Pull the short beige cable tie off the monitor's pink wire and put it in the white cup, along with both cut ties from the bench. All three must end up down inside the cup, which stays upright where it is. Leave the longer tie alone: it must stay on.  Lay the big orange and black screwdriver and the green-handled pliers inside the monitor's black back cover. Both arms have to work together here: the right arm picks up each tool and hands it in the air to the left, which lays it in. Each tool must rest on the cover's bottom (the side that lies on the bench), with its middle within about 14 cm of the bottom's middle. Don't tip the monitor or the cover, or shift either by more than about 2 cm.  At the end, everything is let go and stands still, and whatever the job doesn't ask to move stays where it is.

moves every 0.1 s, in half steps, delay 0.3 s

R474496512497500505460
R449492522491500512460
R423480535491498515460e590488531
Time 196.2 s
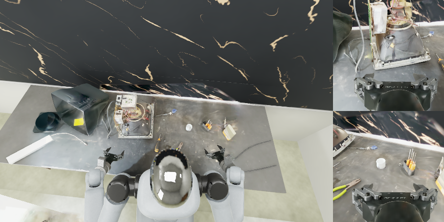C559 R591794347478558578596499528103e587754201 L419796344518559578597501477102e423746197

R417478540491496515460e667432542
R418490526489492511460
R431496519487494510466
R436492519490496510481e597466569
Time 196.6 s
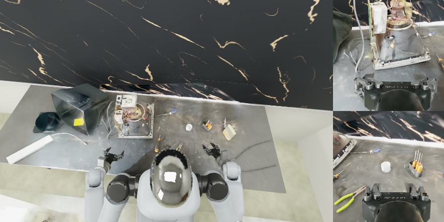C559 R581792353474560576596509525056e597754206 L419796344518559578597501477102e423746197

R440490521492496509492
R440490524493496511500
R440488527493496511500e554502582
R435486528491498512500e550506590
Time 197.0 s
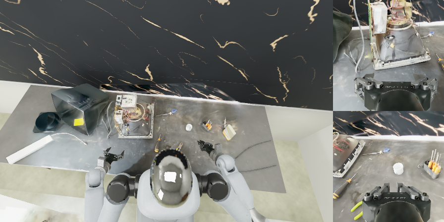C559 R568791357467564570595520526017e622744219 L419796344518559578597501477102e423746197

R435486530491498512500
R443488527493498511500
R453490524495498509500e532496577
R456490522496498508500e536482576
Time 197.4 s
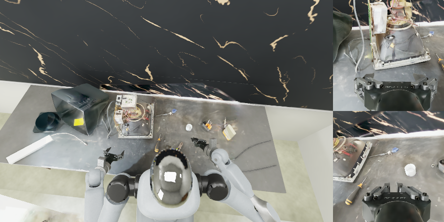C559 R555788362461565565592530525016e632745235 L419796344518559578597501477102e423746197

R460494521495498506500
R452492523493498511500
R445490527493500511500e500522578
R436486532493500513500e495526591
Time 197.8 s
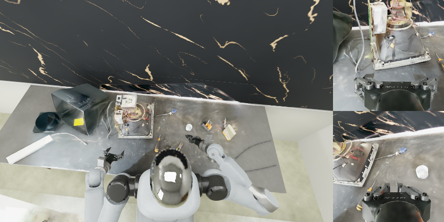C559 R545786366456565562589538524016e637748251 L419796344518559578597501477102e423746197

R430486534490498513500
R416482542488498517500
R403478548489500521500e448554606
R389476553486500524500e444542617
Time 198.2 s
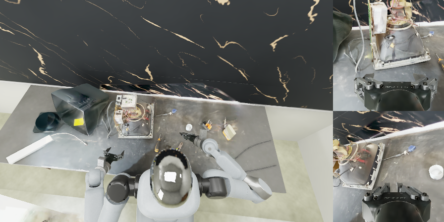C559 R534785371450565557586547521016e635754266 L419796344518559578597501477102e423746197

R385478554483498524500
R379474559483498526500
R379476559483500526500e422522604
R382480557483500524500e428508599
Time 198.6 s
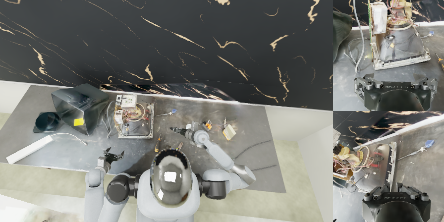C559 R514781380440563550577561516016e624765287 L419796344518559578597501477102e423746197

R386486556483498521500
R395500551486500518500
R406512548490500513500
R421532539494500505500e450494547
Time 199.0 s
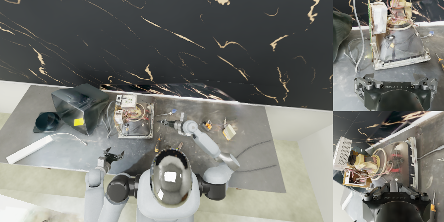C559 R489776391429556542565576508016e607771306 L419796344518559578597501477102e423746197

R433540537e465488543
R451542528
R460532521
R481516512
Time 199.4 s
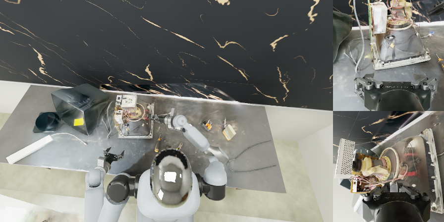C559 R471779400424553539558581503016e593773316 L419796344518559578597501477102e423746197

R494506505e505490509
Re511490507
hold
hold
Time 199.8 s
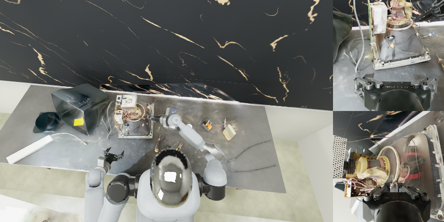C559 R464784403425553538559581503016e589772320 L419796344518559578597501477102e423746197

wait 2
R493508508
R484516512
R481518512
R487510505e506484518
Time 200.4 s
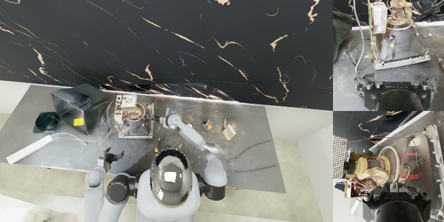C559 R464784404425553539559581503016e590771321 L419796344518559578597501477102e423746197

R489506506e510480520
R492508506
R491510505
R488506504
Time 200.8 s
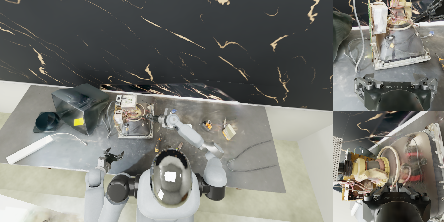C559 R461787405425553539558581503016e588770323 L419796344518559578597501477102e423746197

R488504504e503488513
R488506504e504486515
R492506503
R497504502500500500484
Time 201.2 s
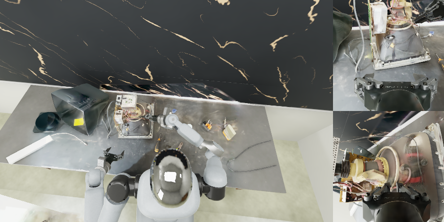C559 R460788406425554539559581503016e588769324 L419796344518559578597501477102e423746197

R497500500498500501484
R497500500498500501491
R499500498
hold
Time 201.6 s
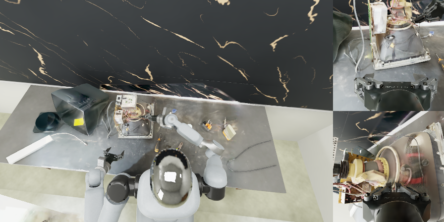C559 R459789407425553539559581503005e588767326 L419796344518559578597501477102e423746197

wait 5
R501498502
R502496503
R506492508
R510490513
R522478516e523478513
R536466520e533474513
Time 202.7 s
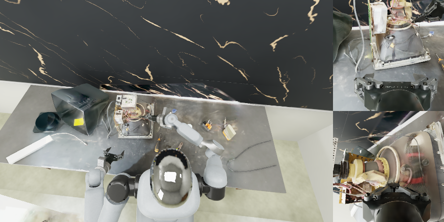C559 R459789407425553538558581502002e589767327 L419796344518559578597501477102e423746197

R540462522
R528476513
R512486503
R508492504
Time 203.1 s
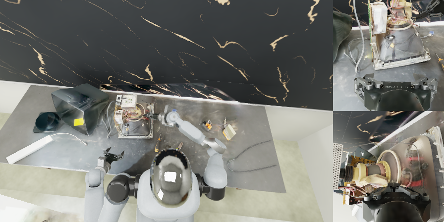C559 R463785410424553538558581502002e591764328 L419796344518559578597501477102e423746197

R504498502
R501498502
R502498503
R502498503
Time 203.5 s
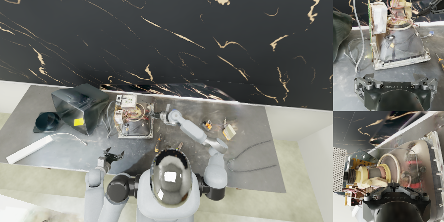C559 R465783410425553538558581502002e594762328 L419796344518559578597501477102e423746197

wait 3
R528502501499500493499
R557504499499500486499
R593502499498498478499
R613502495495496474499
R627506500495498468499
R626510498497500467499
R622524491496500462499
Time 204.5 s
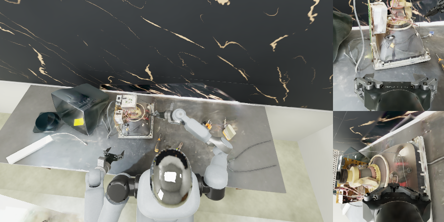C559 R479785409431563536568573501002e601758328 L419796344518559578597501477102e423746197

R619538486495498458499
R612548481493498455499e536444510
R614554480492500453499e528442513
R615556481492500451499
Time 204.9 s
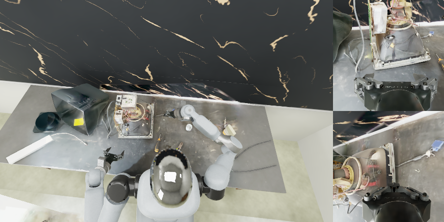C559 R505789408450580533585553499002e612749328 L419796344518559578597501477102e423746197

R612558478492500451499
R611558479493500452499
R612560481492500453499e507460515
R608558482492500453499e504458518
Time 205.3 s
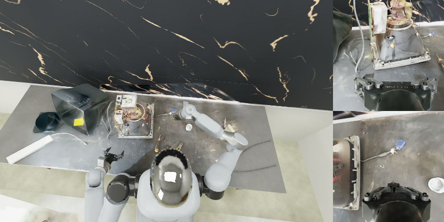C559 R529800404480594527598521497002e617740330 L419796344518559578597501477102e423746197

R609554484493500455499
R569548491495500471499
R534540499497500487499e497476512
R510522500e499474511
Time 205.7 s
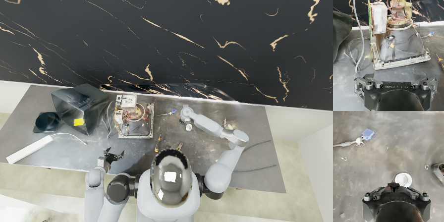C559 R549810401509597523600492497002e617734332 L419796344518559578597501477102e423746197

R508506501
hold
hold
hold
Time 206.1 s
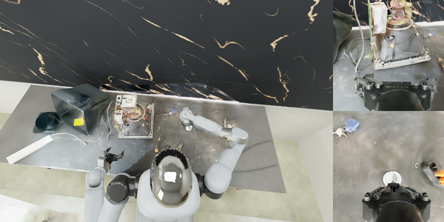C559 R559818400522595521598478497002e617731334 L419796344518559578597501477102e423746197

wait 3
R511518507
R518532514
R523538510
R516526505e499470511
R508522501e498462517
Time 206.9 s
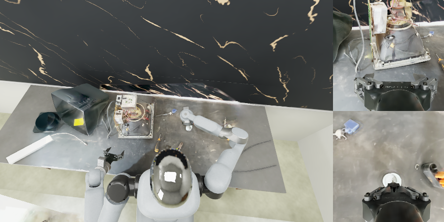C559 R560819401521595521598479497002e617730334 L419796344518559578597501477102e423746197

R509514505
R501518502
R500518500e493478513
R500518497e492468516
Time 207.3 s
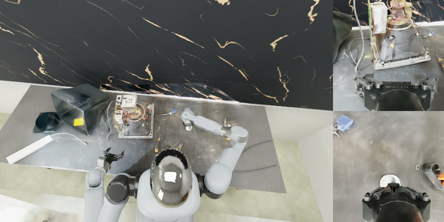C559 R562825402522595520598479497002e617727335 L419796344518559578597501477102e423746197

R504510502
R501510502
R500512500
R500510497e491476512
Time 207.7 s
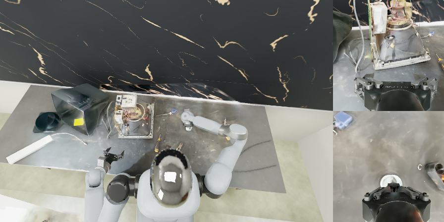C559 R562828402522595520598478497002e615724337 L419796344518559578597501477102e423746197

R500508497500500500514e491476512
R502498503500498497509
R498498501500498500506
hold
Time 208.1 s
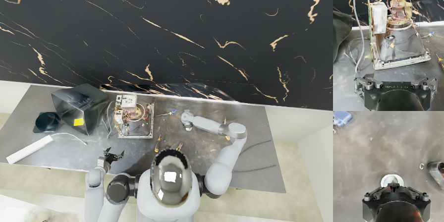C559 R562830402522596520598479497002e614722338 L419796344518559578597501477102e423746197

hold
hold
hold
hold
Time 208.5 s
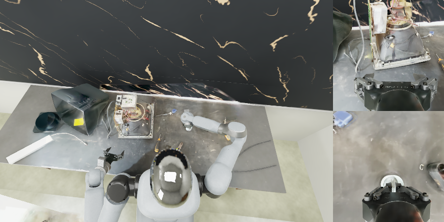C559 R562830402522595521598478497010e614721339 L419796344518559578597501477102e423746197

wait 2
R496480495
R491458492
R476438476501504502540
R466430460501508504540e507456502
R448452424500518510540e509472498
R441474399500528510540
